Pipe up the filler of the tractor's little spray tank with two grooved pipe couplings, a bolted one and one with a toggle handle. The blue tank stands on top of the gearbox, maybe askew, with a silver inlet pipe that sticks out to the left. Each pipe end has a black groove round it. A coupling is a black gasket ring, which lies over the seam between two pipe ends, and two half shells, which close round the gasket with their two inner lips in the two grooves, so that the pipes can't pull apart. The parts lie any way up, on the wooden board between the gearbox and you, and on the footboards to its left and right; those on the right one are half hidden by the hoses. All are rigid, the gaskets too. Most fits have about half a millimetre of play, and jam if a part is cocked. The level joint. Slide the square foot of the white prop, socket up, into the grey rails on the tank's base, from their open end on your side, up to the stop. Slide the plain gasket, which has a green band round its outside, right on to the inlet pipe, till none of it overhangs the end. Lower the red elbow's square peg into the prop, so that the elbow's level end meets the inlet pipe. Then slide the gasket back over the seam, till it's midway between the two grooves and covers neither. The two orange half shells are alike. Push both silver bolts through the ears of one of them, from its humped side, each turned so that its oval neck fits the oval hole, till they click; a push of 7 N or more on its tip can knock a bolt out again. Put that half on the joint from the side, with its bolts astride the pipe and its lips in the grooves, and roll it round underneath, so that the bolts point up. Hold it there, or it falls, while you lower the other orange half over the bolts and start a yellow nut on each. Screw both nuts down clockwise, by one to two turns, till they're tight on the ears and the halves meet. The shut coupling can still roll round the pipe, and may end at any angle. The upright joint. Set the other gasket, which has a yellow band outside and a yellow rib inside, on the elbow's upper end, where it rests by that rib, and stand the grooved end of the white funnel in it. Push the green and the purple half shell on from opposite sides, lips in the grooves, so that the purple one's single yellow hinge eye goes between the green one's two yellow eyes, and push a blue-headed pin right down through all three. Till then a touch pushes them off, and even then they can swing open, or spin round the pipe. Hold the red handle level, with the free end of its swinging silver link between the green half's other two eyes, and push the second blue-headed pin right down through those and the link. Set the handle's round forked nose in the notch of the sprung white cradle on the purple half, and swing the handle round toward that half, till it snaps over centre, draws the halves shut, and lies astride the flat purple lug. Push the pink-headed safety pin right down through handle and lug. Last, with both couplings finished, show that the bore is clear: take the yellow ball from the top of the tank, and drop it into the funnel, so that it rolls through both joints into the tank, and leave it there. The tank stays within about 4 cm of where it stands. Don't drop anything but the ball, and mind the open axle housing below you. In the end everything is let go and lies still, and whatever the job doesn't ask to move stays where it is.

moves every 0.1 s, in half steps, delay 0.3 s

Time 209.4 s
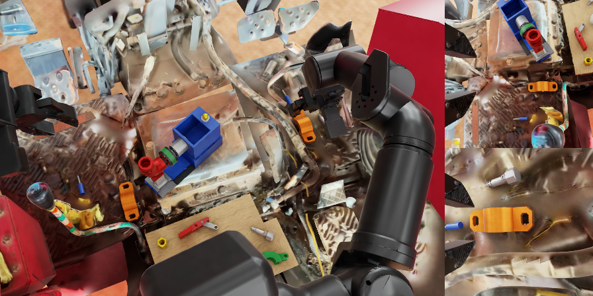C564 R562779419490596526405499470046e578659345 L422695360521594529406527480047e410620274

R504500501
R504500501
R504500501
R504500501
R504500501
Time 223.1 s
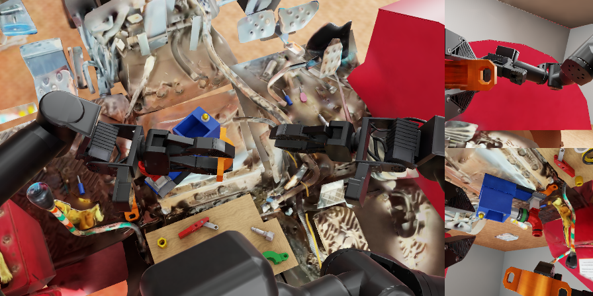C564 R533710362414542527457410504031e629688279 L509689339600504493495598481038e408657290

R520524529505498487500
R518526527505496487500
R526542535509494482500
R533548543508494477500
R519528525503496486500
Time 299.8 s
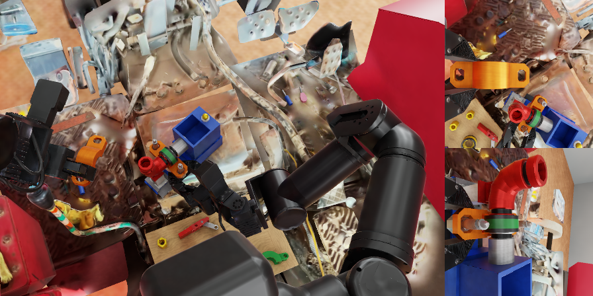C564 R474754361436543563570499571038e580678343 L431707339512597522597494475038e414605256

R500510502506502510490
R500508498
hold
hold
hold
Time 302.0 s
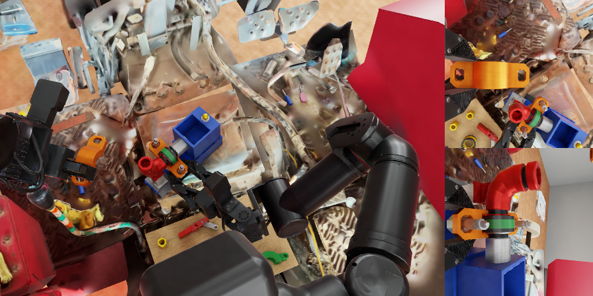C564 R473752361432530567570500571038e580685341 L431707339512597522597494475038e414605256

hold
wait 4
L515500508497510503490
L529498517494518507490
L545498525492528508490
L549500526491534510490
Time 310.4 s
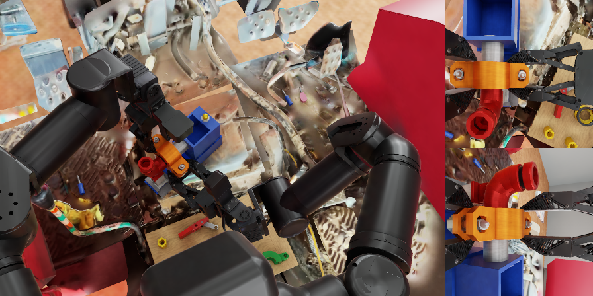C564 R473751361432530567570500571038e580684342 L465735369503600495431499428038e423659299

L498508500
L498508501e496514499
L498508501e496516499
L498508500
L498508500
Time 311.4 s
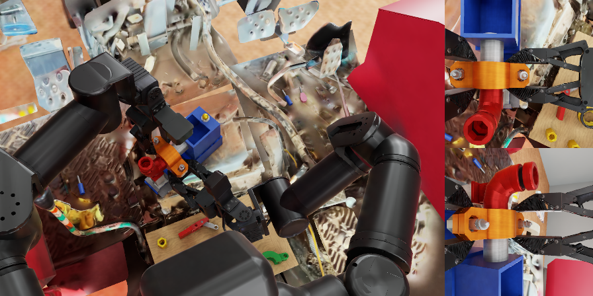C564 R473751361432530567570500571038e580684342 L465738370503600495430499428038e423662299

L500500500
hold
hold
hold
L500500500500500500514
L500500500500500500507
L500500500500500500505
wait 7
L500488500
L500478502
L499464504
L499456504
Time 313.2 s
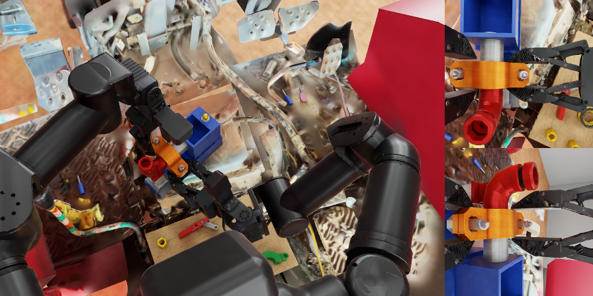C564 R473751361432530567570500571038e580684342 L465738369503600495430499428044e423661299

L509446490495500495500
L516440477488498491500
L520454460486496490500
L522470444488496491500
L521478437487498493500e472462481
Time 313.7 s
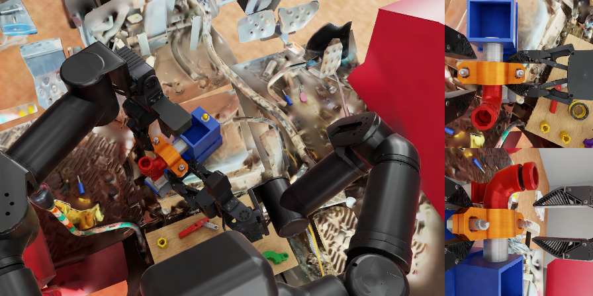C564 R473751361432530567570500571038e580684342 L466726367506599490431497428044e422657298

L517490436491496496494e471454476
L509502436496492501494
L510508432496492501500
L509520436499490504494
L509532438503490505495
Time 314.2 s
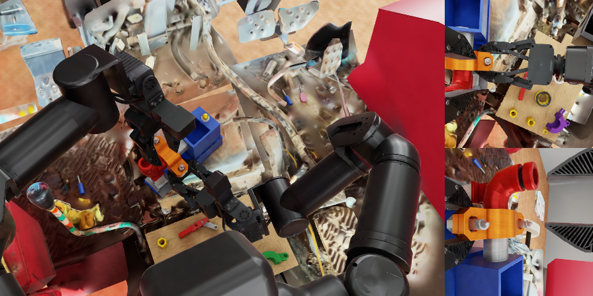C564 R473751361432530567570500571038e580684342 L472723351513597481434494425040e416651294

L507536438503490505500
L499544444504490507500e482476479
L493552451506490508500e488476483
L488552454508490510500
L486554455508490510500
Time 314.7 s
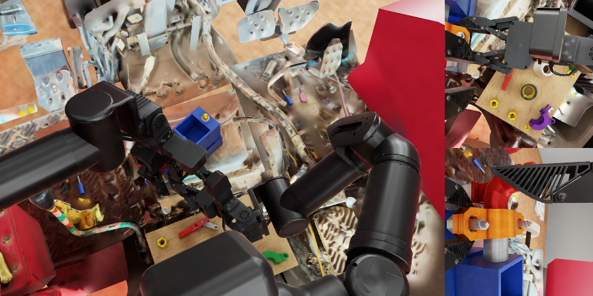C564 R473751361432530567570500571038e580684342 L475731337512598485443494418035e408647288

L484560457506492508500
L481560458506492508500
L481558458507492506500
L485552461505494505500
L485546468503494505500e500500500
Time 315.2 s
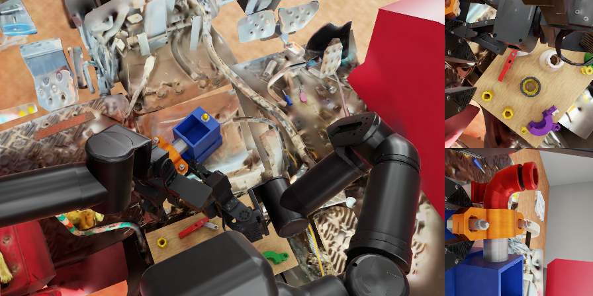C564 R473751361432530567570500571038e580684342 L471745328505600494452497413034e406645286

L488538472503496503500e503498503
L490522481
L494518484501500502500
L493518488
L494518484500498502500
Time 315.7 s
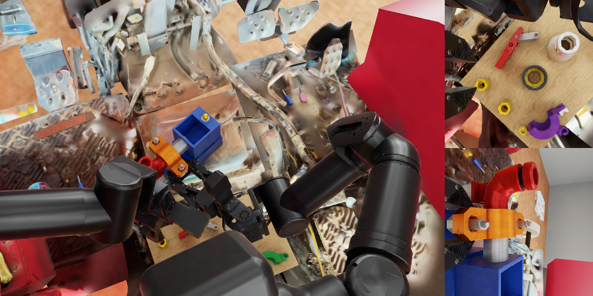C564 R473751361432530567570500571038e580684342 L468755321502600498455499411034e405647286

L495516488
L497516489502498500500
L495514488
L495514486
L496512491
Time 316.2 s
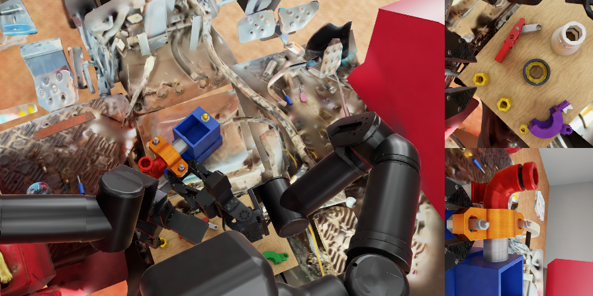C564 R473751361432530567570500571038e580684342 L467758319500600500457500410034e405648286

L498508493
L499504496
hold
hold
hold
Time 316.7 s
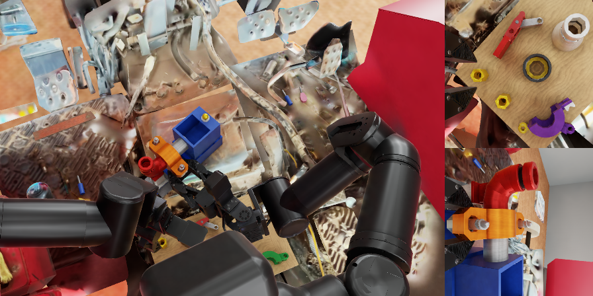C564 R473751361432530567570500571038e580684342 L466761317500600500457500410034e405650286

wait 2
L500510500501496502500
L500522500501494502500
L505528497
L504526499
L502522499
L502518499
L500516500
L500516502
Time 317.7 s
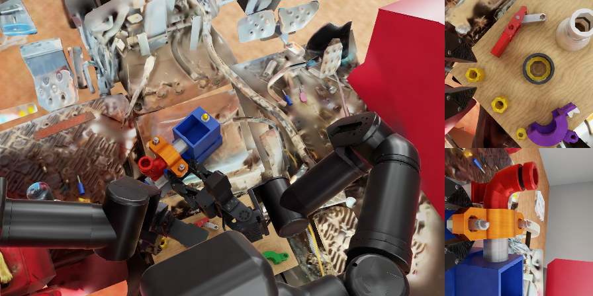C564 R473751361432530567570500571038e580684342 L466766317500600501460501409034e405653288

L500512500
L502510500
L502510500
L502506500500500500466
L500502500500500500466
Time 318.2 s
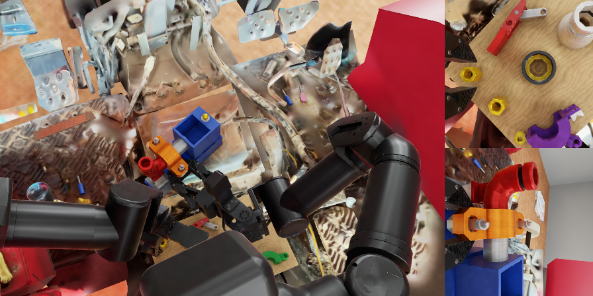C564 R473751361432530567570500571038e580684342 L466769317499600501460501408034e406655288

L500500502500500500476
L501500502500500500479
L501500502500500500479
L501500502500500500479
hold
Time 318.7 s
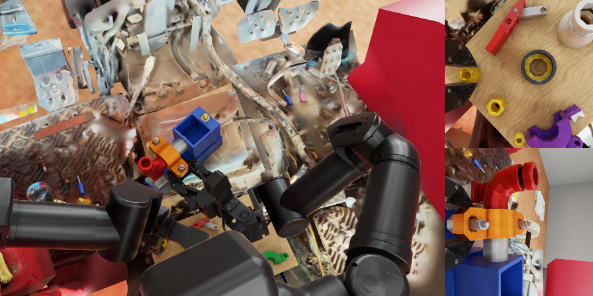C564 R473751361432530567570500571038e580684342 L466770317499600501460500408022e406654288

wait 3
L500480502
L500462502
L502432507499498504490
L504412509496498507490
L514400536497496512490
L522398555496494516490e565426522
L533404578503490515490e580434528
L536414589506488516490
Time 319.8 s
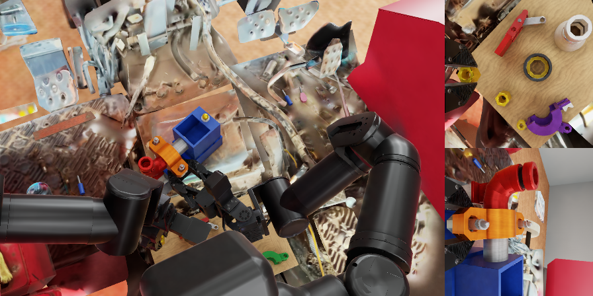C564 R473751361432530567570500571038e580684342 L466754318494600495463493407022e410646289

L538424591512484511490
L538428591515482508490
L531448575518484502490
L527468558518486500490
L521482540513488499490
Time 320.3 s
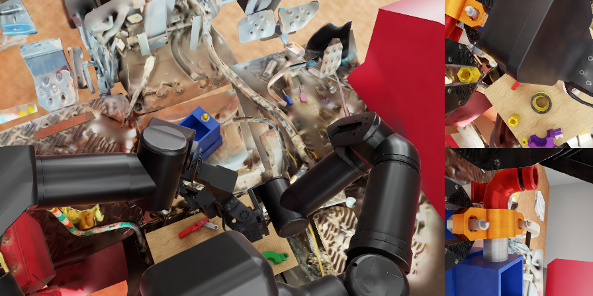C564 R473751361432530567570500571038e580684342 L474734338483599498476494403022e425635294

L519486531511492498490e509520513
L513492522507494498490e502522511
L516504512503496497490
L511506515504496499490
L513506513506496499490
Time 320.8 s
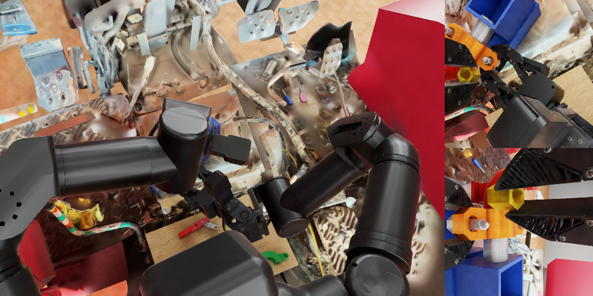C564 R473751361432530567570500571038e580684342 L478728350483598509486507401022e432636297

L512506511505496497490
L512506509505496497490e498524508
L508506510504496499490e500524508
L511510505502498499490
L508506502
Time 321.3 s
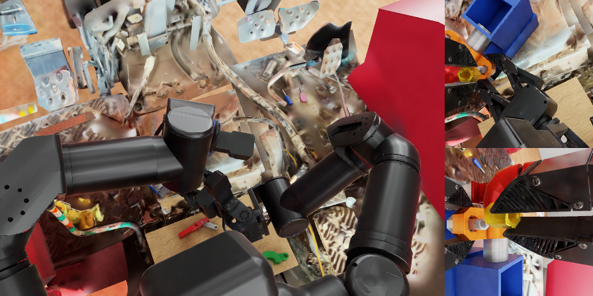C564 R473751361432530567570500571038e580684342 L479729354483598514490513401022e433639298

L506500501
hold
hold
hold
hold
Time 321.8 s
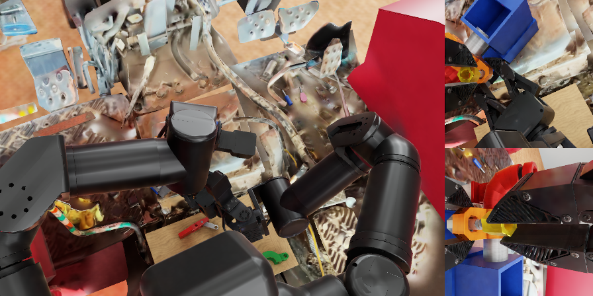C564 R473751361432530567570500571038e580684342 L481731355484598515491514401022e433643300

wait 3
L500506500501498502490
L500512502501498504490
L503516495
L507516489
L504510493
L499508496
L494506499
L493504502
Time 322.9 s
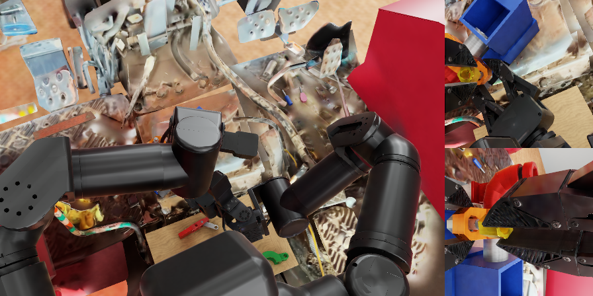C564 R473751361432530567570500571038e580684342 L481732355482597515492514401022e433647301

L495504505
L499504504
L501504502
L503506497
L502506492
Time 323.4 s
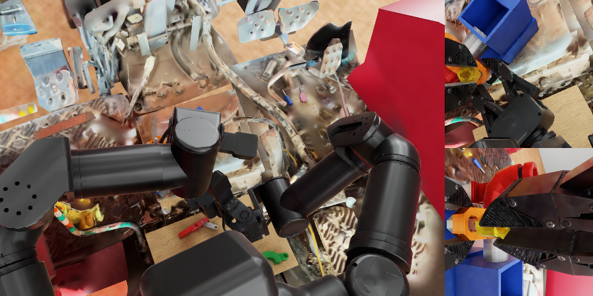C564 R473751361432530567570500571038e580684342 L481733355482597515492514401022e433648301

L499504494
L495504495
L496504499
L497504503
L501504504
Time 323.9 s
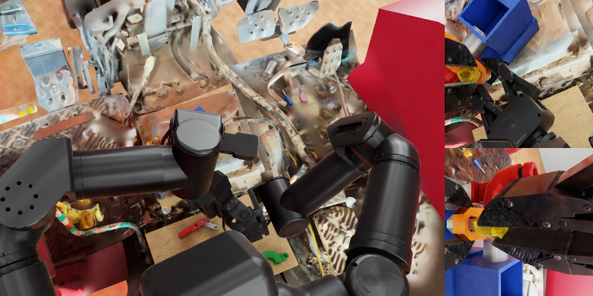C564 R473751361432530567570500571038e580684342 L480733355482597515492514401022e433649301

L504504501
L503506497
L501506494
L500500500
L500500500
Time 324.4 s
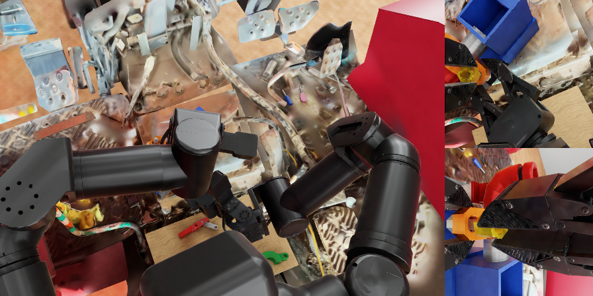C564 R473751361432530567570500571038e580684342 L481734355482597515492514401022e433649301

hold
hold
hold
L499494498
L499486496
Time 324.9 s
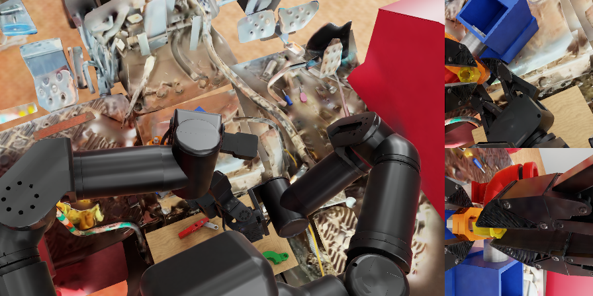C564 R473751361432530567570500571038e580684342 L481734355482597515492514401022e433649301

L501488496
L499494498
hold
hold
L498500500
hold
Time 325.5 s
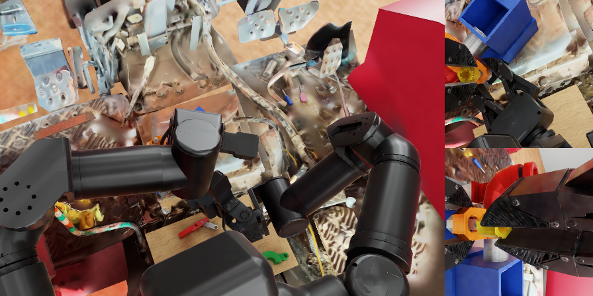C564 R473751361432530567570500571038e580684342 L481732355482597515492514401022e433648301

L496504499
L494508499
L496508501
L497506503
L503504505
L505504503
L504506499
L501506496
L497506495
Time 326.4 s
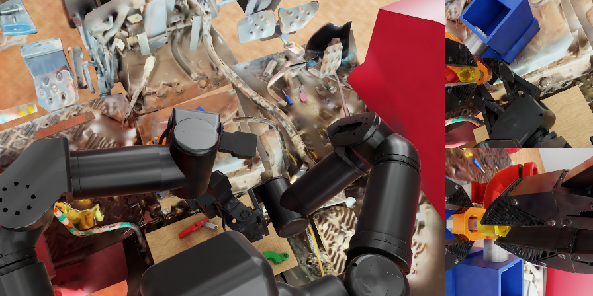C564 R473751361432530567570500571038e580684342 L481733355482597515492514401022e432649301

L495504497
L496504501
L497504505
L501506504
L503506503
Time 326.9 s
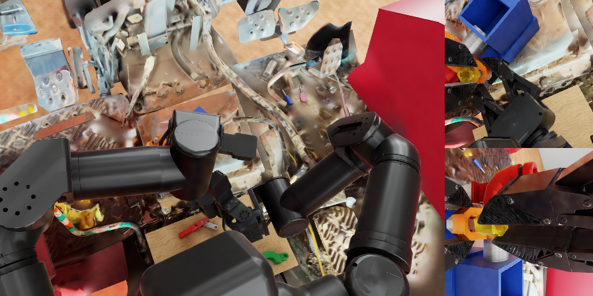C564 R473751361432530567570500571038e580684342 L480733355482597516492514401022e432649301

L502506499
L501506496
L499506496
L495504497
L498504500
